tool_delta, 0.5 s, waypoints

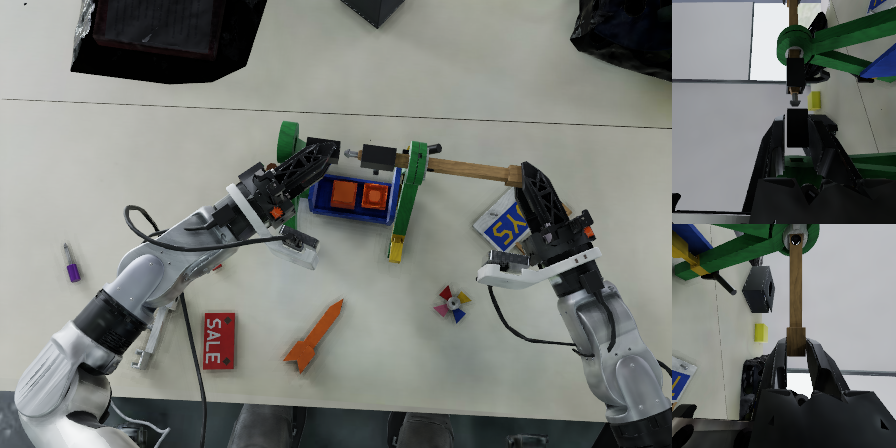R 201 642 210, -37 0 93, 0 -100 0, 18. L -8 643 231, 80 0 60, 0 100 0, 19. Camera 834, 0 97 24, 100 0 0

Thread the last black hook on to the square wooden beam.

R500500500500500500482 L504499502502492502481
